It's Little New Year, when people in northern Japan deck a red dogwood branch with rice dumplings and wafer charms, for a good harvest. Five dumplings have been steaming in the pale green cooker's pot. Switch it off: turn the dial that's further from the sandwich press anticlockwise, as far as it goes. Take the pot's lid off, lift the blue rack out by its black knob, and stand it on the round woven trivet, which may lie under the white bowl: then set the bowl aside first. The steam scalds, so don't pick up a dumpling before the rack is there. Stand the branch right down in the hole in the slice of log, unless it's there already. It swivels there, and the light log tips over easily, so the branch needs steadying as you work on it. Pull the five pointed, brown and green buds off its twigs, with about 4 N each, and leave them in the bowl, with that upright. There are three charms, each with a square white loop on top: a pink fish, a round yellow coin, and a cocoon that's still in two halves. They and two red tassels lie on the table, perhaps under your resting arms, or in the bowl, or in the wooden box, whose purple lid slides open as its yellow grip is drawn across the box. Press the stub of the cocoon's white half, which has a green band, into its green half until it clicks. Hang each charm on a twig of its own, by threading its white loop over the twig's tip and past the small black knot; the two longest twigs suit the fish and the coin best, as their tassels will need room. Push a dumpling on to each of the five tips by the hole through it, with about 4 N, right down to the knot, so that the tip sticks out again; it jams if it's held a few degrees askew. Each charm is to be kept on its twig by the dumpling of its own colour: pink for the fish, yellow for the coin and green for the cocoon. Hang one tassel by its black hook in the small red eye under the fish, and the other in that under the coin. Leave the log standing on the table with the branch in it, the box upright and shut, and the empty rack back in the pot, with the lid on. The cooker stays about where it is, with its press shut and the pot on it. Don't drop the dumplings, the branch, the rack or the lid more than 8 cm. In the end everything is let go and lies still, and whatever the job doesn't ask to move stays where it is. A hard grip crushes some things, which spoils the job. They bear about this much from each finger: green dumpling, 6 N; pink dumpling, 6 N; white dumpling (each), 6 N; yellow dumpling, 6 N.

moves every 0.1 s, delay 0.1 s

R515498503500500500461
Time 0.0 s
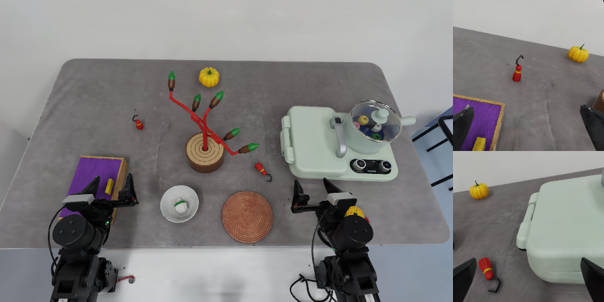C562 R567662314481525595597521514091 L428658313503520598597476501091

R529496507500500500461
R532492508502498500475
R515489505504495499494
R517488506502497497500
R526490507498501497500
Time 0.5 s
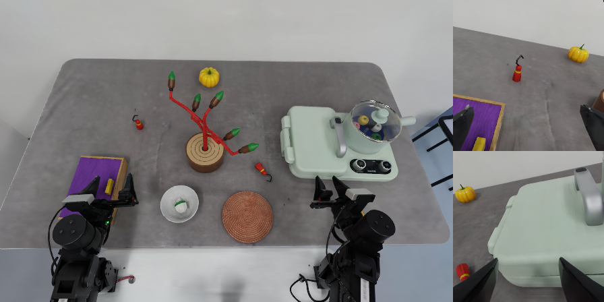C562 R579662316483527595597524511053 L428658313503520598597476501091

R530491508498503497500
R526493507495506497500
R526495507491510497500
R527498505488514498500
R525502504487515499500
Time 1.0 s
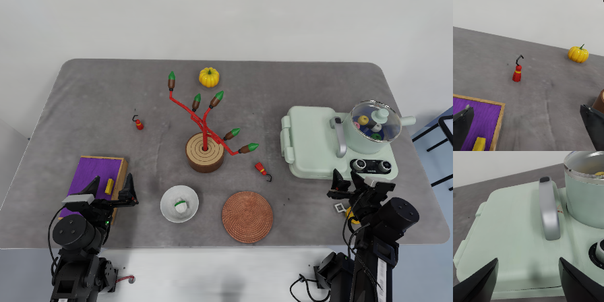C562 R592658319495536593598521497053 L428658313503520598597476501091

R523503503486516499500
R522502503486516500500
R521502502486516500500
R520503501486516501500
R521503501486516501500
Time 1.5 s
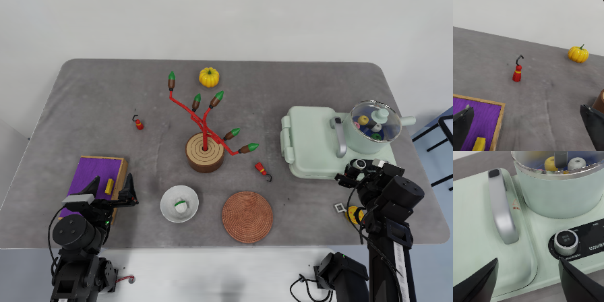C562 R601658321514553583595517473053 L428658313503520598597476502091

R521503501486516501500
R528504503486516501500
R534505505486516501500
R536505505487516502500
R533505504489514502500
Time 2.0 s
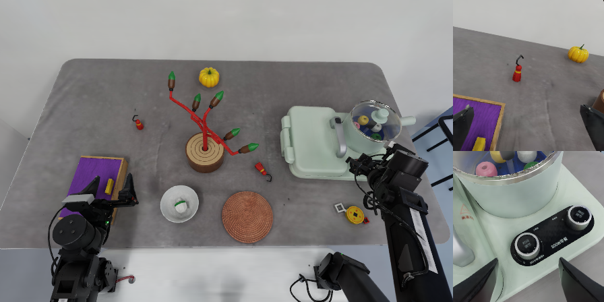C562 R614660324533572561584508446053 L428658313503520598597476502091

R525505502491511501500
R520506501493508501500
R517506501494506501500
R515506501495505501500
R513505501496505501500
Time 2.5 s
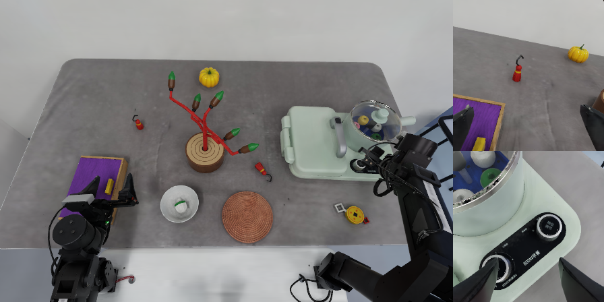C562 R624662326539579547575502434053 L428658313503520598597476502091

R511504500496504501500
R510503500497504501500
R509503500497504501500
R509504500497504500500
R509504500497503500500
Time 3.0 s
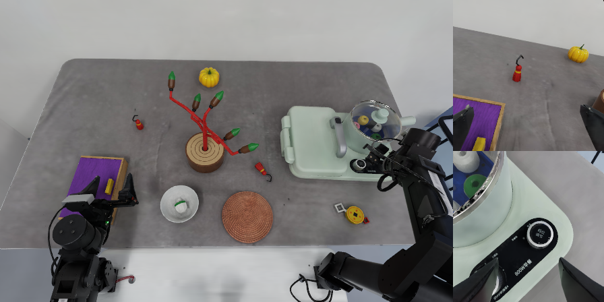C562 R628663327540581542572501431053 L428658313503520598597476502091

R506503499497502500500
R504502499
R502501498
R502502499
R502501499
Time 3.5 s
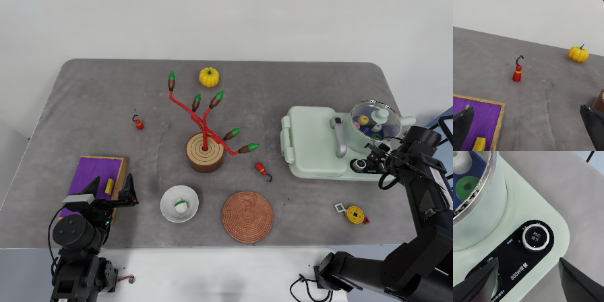C562 R629663327541582540571499430053 L428658313503520598597476502091

R502501499
R502501499
R502502499
R502501499
R502501499
R502502499
R502502499
R502501499
R502502499
R502502499
R502501499
R502502499
R502502499
R502502499
R502501499
R502502499
R502501499
R502501499
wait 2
R508511502
R513518505
R511515505
R508512506
R507512507
R507513506
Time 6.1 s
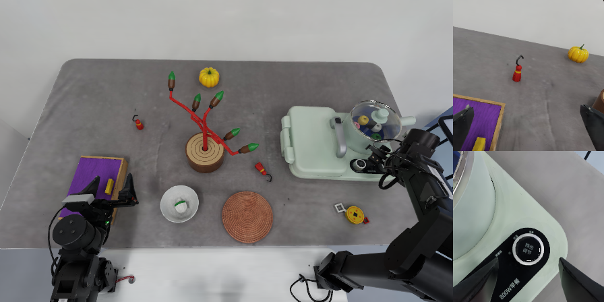C562 R634669328541583538570498428053 L428658313503520598597476502091

R505509504
R504507504
R503507504
R502508504
R502507504
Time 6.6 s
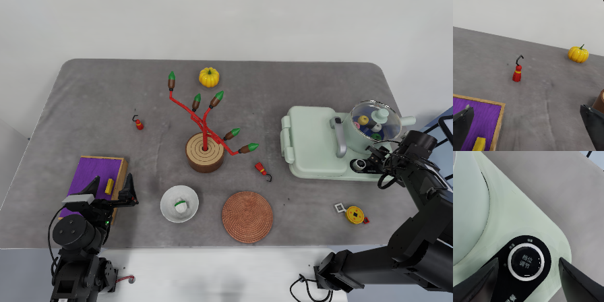C562 R637674330541583538570498428053 L428658313503520598597476502091

R502507504
R502506503
R501504502
R500502502
hold
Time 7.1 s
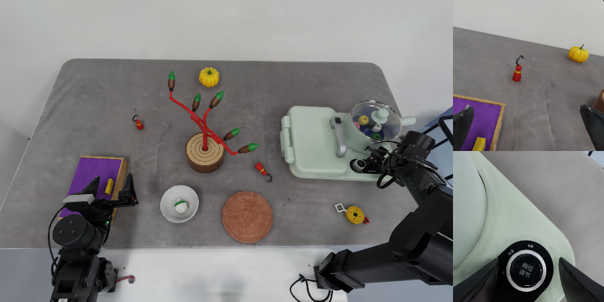C562 R638676331541583538570498428053 L428658313503520598597476502091

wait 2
R499501501501500501494
R499501500500500501494
R500501500500500501487
R500501500500500500487
R500500500500500500487
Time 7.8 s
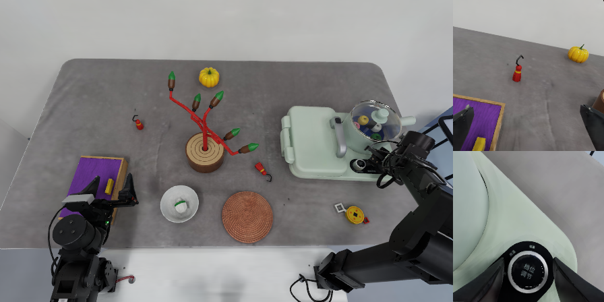C562 R638676332541583539570499429040 L428658313503520598597476502091

R500500500500500500487
R500500499500500500487
R500500499500500500494
R500500499500500500494
R500500499500500500494
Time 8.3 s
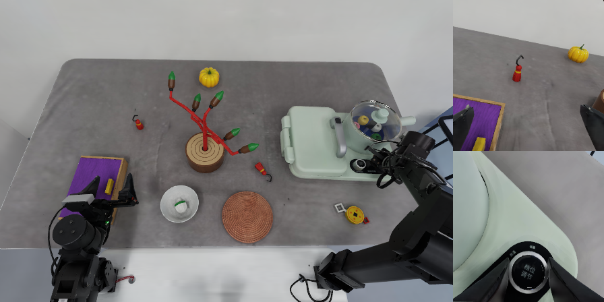C562 R638676332541583539570499429034 L428658313503520598597476502091

R500500499500500500504
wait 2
R499500500500492500500
R499501501500484500500
R498501501500479500500
R498501501500478500500
R498501501500478500500
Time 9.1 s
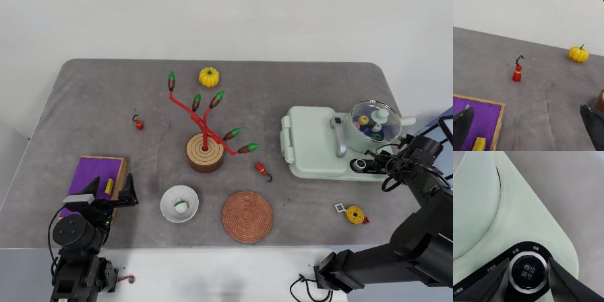C562 R637676332532582546583499444034 L428658313503520598597476502091

R498501501499478500500
R498501501499478501500
R498501501499477501500
R498501501500477500500
R497501501500477500500
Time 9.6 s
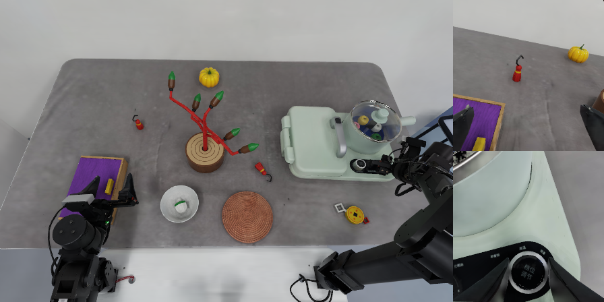C562 R637676333514583554597500475034 L428658313503520598597476502091

R497501501500477500500
R497501501500477500500
R497501501500477500500
R497501501500477501500
R497500500500477501500
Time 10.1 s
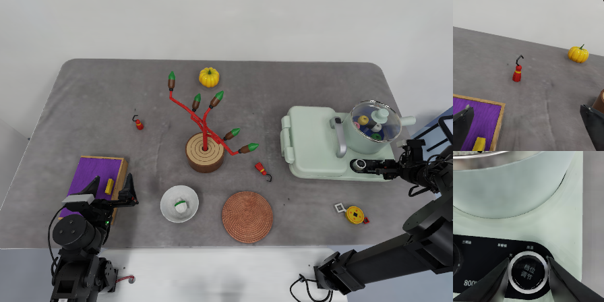C562 R637676333494583556600500510034 L428658313503520598597476502091

R497500500501477501500
R497501500501477501500
R497500500501477501500
R496500500501478501500
R496500500501478501500
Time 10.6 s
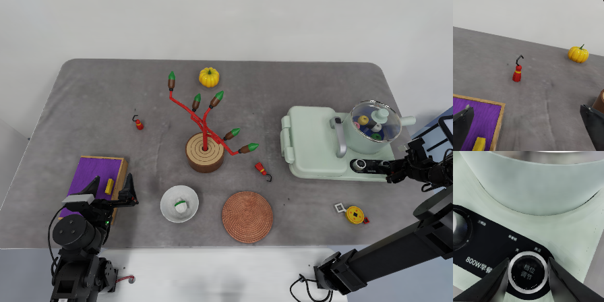C562 R636676333475583550590501544034 L428658313503520598597476502091

R500500500500500500500
R500500500500500500500
hold
hold
hold
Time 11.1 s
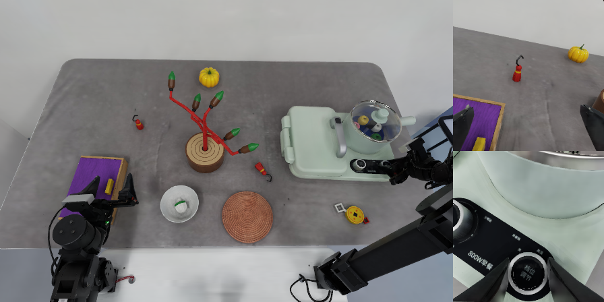C562 R636676333470582548586501552033 L428658313503520598597476502091

R500500500499500501520
R500500500499500501520
R498501500500500501512
R497502500
R497502500
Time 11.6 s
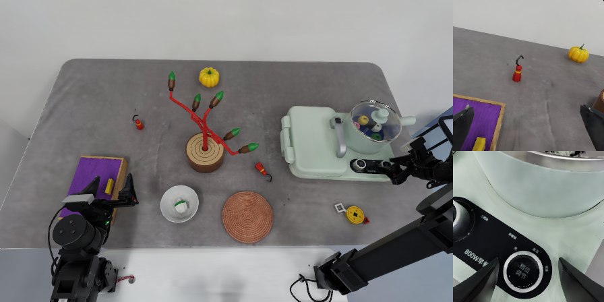C562 R637676334471583548586500552052 L428658313503520598597476502091

R497501500
R497501500
R497501500
R497501500
R497501500
R497501500
R497501500
R498500500
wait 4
R502488496
R505476491
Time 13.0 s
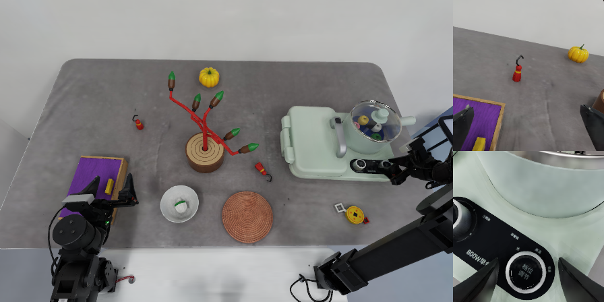C562 R636676333470583548586501552052 L428658313503520598597476502091

R503464497497504500500
R497458505493507500500
R490458516487516499500
R486460521482525499500
R486464525483535498500
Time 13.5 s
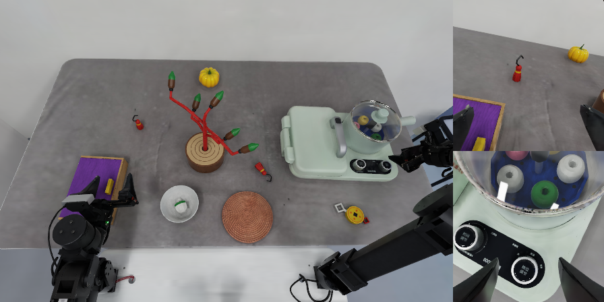C562 R636659337476587543591505541052 L428658313503520598597476502091

R488468525486541496500
R488471529492543495500
R487471534498543494500
R486474539503539495500
R486477543506535495500
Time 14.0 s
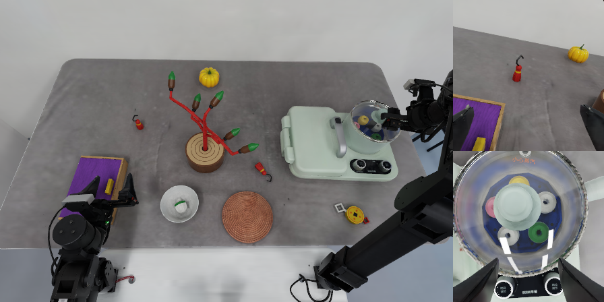C562 R628646349501594534599502489052 L428658313503520598597476502091

R494488526504522497500
R501495509502511498500
R508497500501505498500
R506498500501503497500
R505498501501502497500
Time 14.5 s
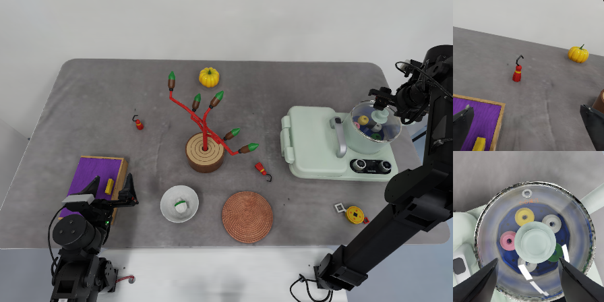C562 R624641360514592536592501462052 L428658313503520598597476502091

R505497501501502497500
R505495501501501497500
R505495501501501497500
R504496501501501497500
R504497501501501497500
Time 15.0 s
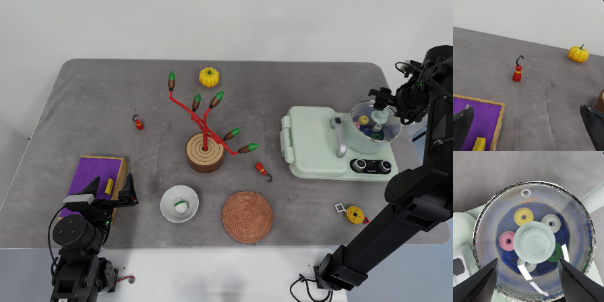C562 R624641360514592536592501461052 L428658313503520598597476502091

R504496501501501497500
R505495501501501497500
R505495501501501497500
R504496501501501497500
R504497501501501497500
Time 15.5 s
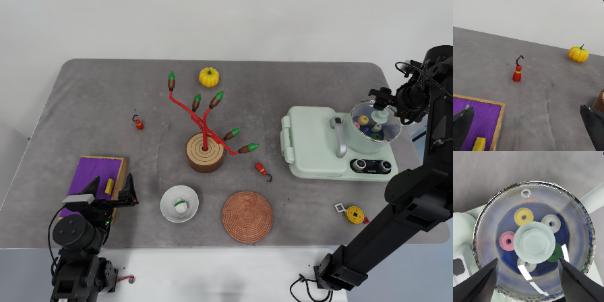C562 R624641360514592536592501461052 L428658313503520598597476502091

R504497501501501497500
R505496501501501497500
R505495501501501497500
R504495501501501497500
R504496501501501497500
R504496501501501497500
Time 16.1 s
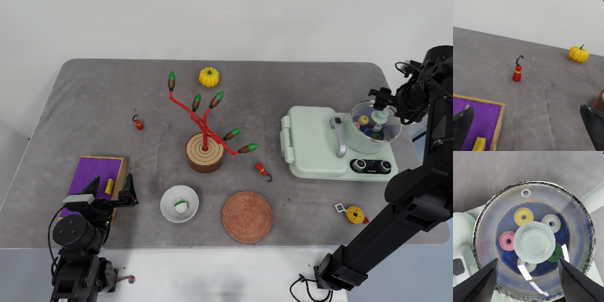C562 R624641360514592536592501461052 L428658313503520598597476502091

R504496501501501497500
R504496501501501497500
R504496501501501497500
R504496501501501497500
R503497501
R502498501
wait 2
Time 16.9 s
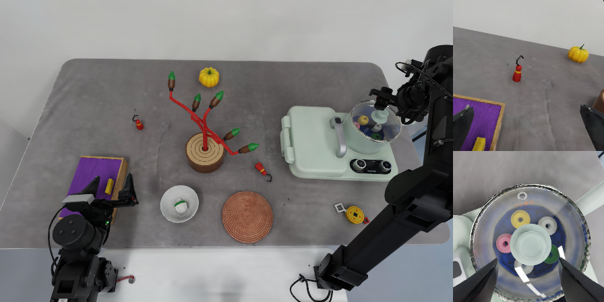C562 R625640360516592537592500461052 L428658313503520598597476502091

R503507503500501500505
R505513505
R506516506
R506515505
R505512505
R504510505
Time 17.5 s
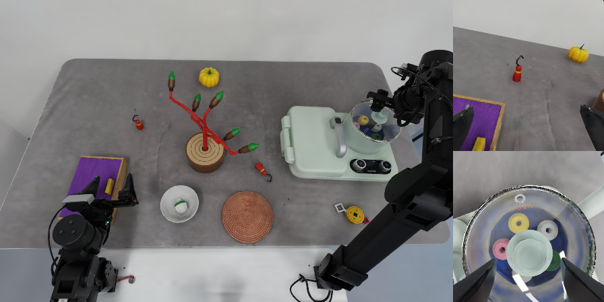C562 R626645362516592537592500460057 L428658313503520598597476502091

R503510504
R503510503
R503510503
R503510504
R502507503
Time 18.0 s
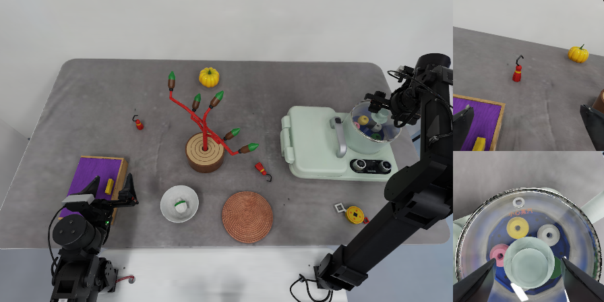C562 R627649363516591537592500460057 L428658313503520598597476502091

R502504501
R501503500
R501503500
R501502500
R501501500
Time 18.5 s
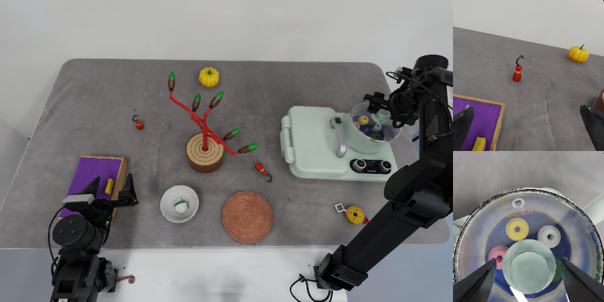C562 R627650363516592537592500460057 L428658313503520598597476502091

R501501500
R502502500
R501502500
R501501500
hold
hold
hold
R501501500
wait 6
R500501500500500500460
R500501500500500500460
R500501500500500500460
R500500500500500500472
R500501500500500500472
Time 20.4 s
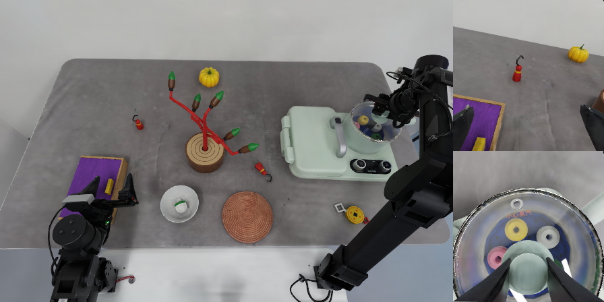C562 R627650363517592537592500460030 L428658313503520598597476502091

R500501500500500500472
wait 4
R499485500
R499469500
R484470498500497499490
R469480495501494499490
R464490495500493500490
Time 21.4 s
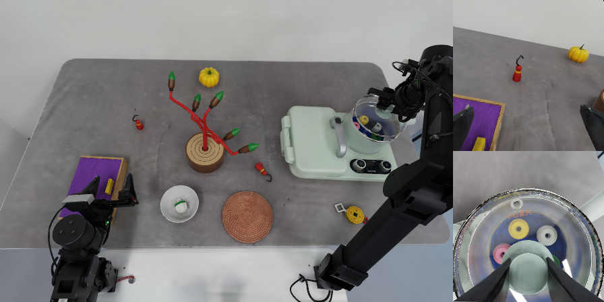C562 R625643363516592536592499461030 L428658313503520598597476502091

R465491496502492500490
R465493497503491499490
R462494497503490499490
R474493500504492499490
R474493500504491499490
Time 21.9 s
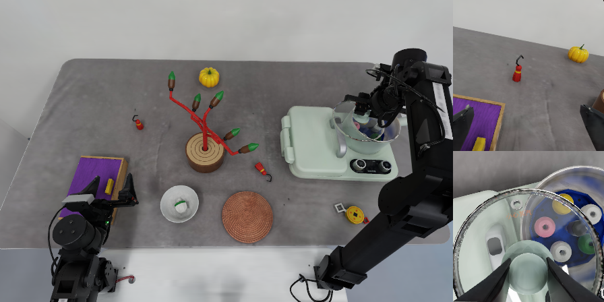C562 R607644360510593536596500474030 L428658313503520598597476502091

R469494499504490498490
R460494498503487499490
R473492500503491499490
R474493500504492499490
R469495498504491499490
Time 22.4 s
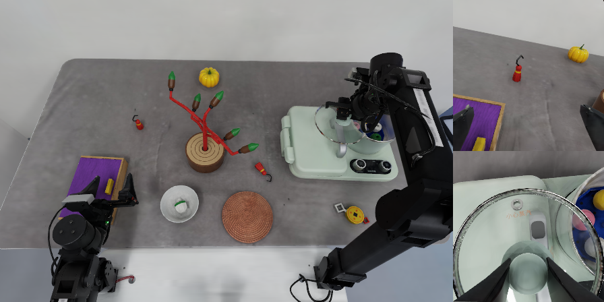C562 R593645358505593537599500487030 L428658313503520598597476502091

R461495497503489500490
R473493500503492500490
R475499500504494500490
R474505499504495499490
R479502500503496500490
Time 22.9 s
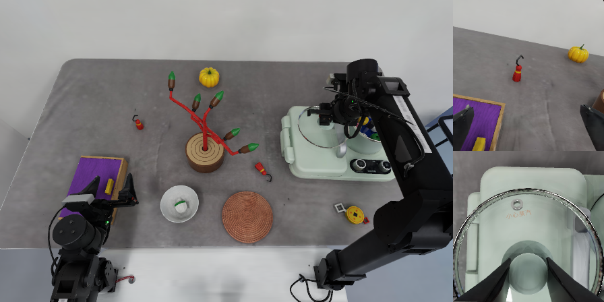C562 R580648355501593537600499500030 L428658313503520598597476502091

R490505503504499500490
R499509504504500500490
R499511504503500500490
R499502505504500500490
R500501505504500499490
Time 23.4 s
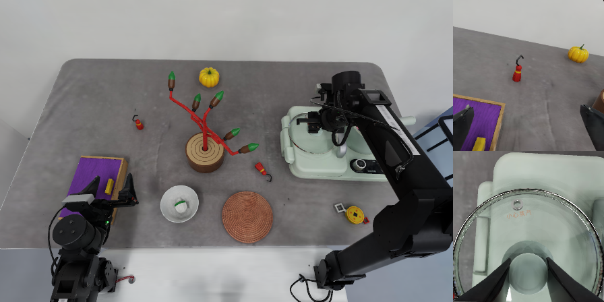C562 R575655354499593537600500502030 L428658313503520598597476502091

R500501505504500499490
R500501504503500499490
R500500504503500500490
R500499505504500500490
R499500504503500500490
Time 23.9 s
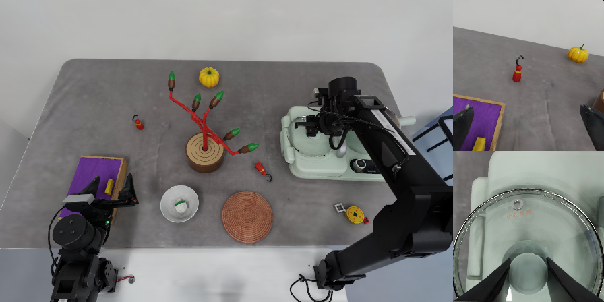C562 R576660354500593538600500502030 L428658313503520598597476502091

R500500504503500500490
R499498505503500500490
R499496505503499500490
R500495504
R500495503
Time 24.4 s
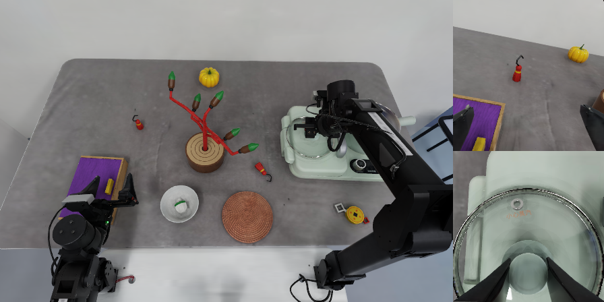C562 R576662355500592538600500502030 L428658313503520598597476502091

R500494503
R500494503
R500494503
R500494503
R500494503
R500495503
R500494503
R500495503
R500495502
R500495502
R500495503
R500495503
R500495503
R500495503
R500495503
R500495502
R500496502
R500497501
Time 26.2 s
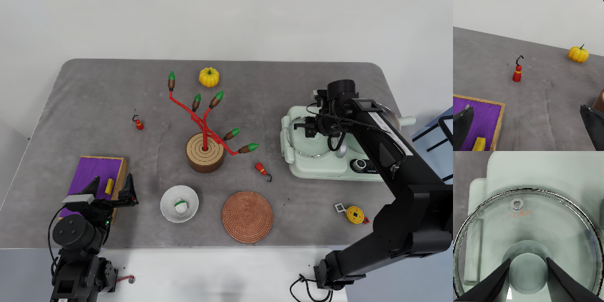C562 R576661355500592539600499502030 L428658313503520598597476502091

R500497501
R500497501
R500497501
R500497501
R500497501501500500522
R500498500501500500522
R500499500501500500518
R500504497
R500506496
R500506496
